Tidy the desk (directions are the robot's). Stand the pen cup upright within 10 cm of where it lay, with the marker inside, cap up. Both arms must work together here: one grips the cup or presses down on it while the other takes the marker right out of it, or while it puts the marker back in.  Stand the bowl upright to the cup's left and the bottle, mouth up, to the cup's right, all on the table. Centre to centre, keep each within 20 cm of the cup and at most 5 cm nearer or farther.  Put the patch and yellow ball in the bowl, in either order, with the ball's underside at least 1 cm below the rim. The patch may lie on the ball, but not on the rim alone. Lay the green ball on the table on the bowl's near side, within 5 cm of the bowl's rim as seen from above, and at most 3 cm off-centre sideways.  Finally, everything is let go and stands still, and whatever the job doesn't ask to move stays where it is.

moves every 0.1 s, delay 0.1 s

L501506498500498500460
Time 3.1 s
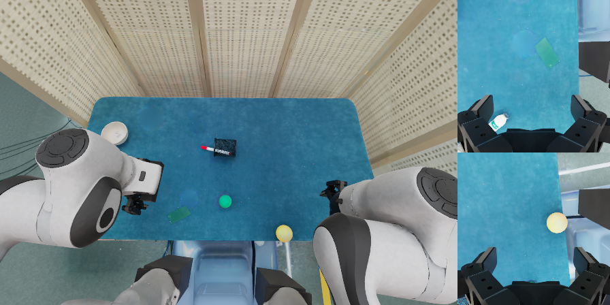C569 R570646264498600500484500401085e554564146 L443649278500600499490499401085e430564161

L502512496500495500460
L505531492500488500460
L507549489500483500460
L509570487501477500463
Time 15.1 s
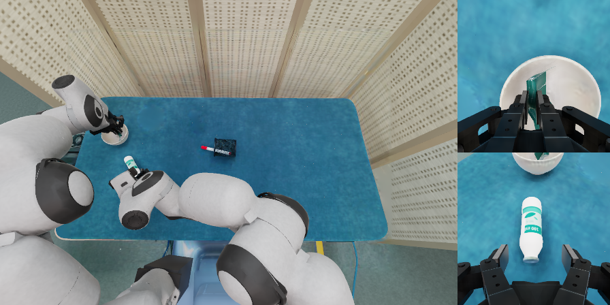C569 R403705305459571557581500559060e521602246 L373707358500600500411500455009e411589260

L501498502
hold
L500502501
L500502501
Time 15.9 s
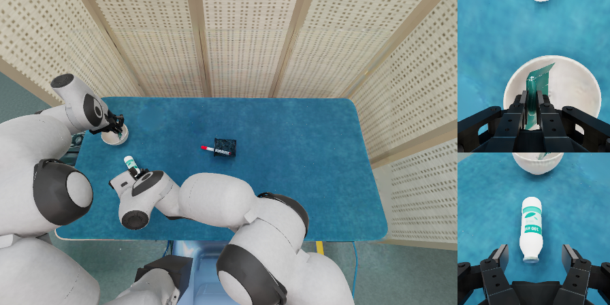C569 R403705305459571557581500559060e521602246 L374706358500600500411500455009e412589259

L499502501
L499502501
L499501501
L499501501
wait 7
R502500499 L500500502
hold
hold
hold
hold
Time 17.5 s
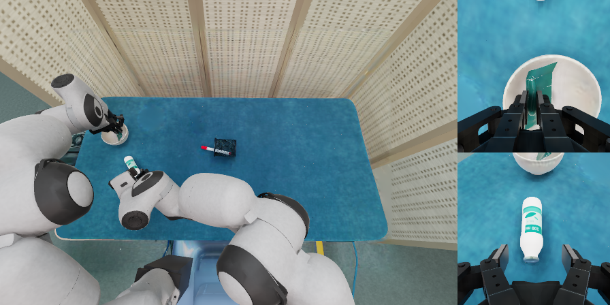C569 R403705304459571557581500559060e521602246 L374706358500600500411500455009e412589259

hold
hold
hold
hold
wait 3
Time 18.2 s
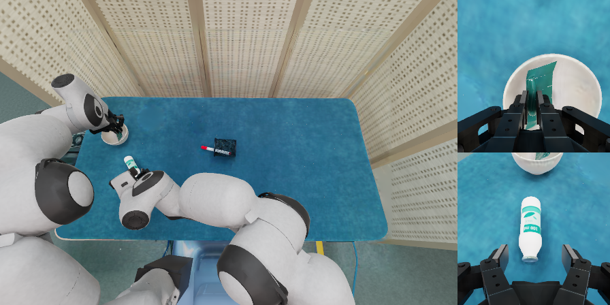C569 R403705305459571557581499559060e521602246 L374706358500600500411500455009e412589259

R494503504 L501500498500500500515
R489505509 L502499497500500500515
R480512517 L502499497500500500515
R471519526 L502499497500500500507
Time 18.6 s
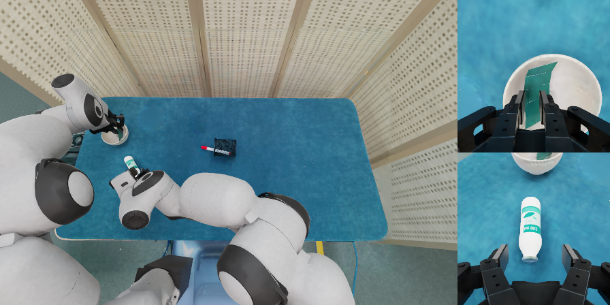C569 R403704305459571557581500558060e520603246 L374706358500600500411500455024e412589259

R466530531 L502496497
R463539533 L501493497
R466542530 L501483497
R470541528 L501473497
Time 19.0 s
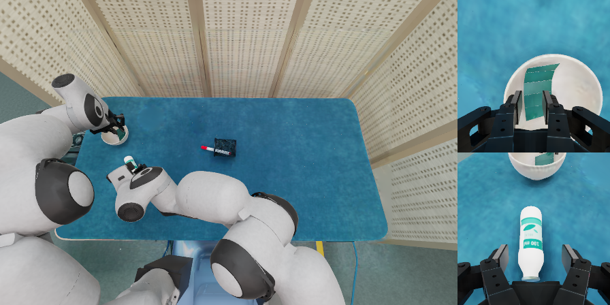C569 R398708311460571557582500558060e517610247 L374706358500600500411500455024e412589259

R475534524 L501462496
R478528521 L502456494
R485520513 L503460492
R492515506 L503466491
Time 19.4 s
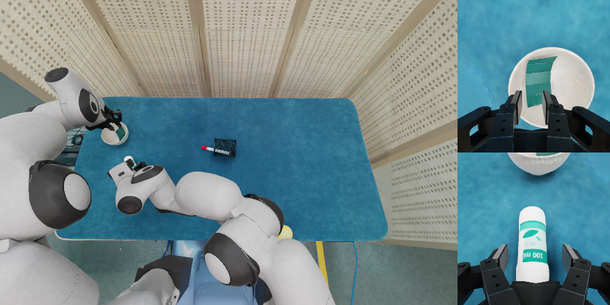C569 R393717317461572557582499557060e513621248 L374697360499600502411500454024e413586257

R494512503 L503478490497500499500
R494509503 L503488490497500499500
R493508503 L503494491497500499500
R493507502 L502496491497500499500
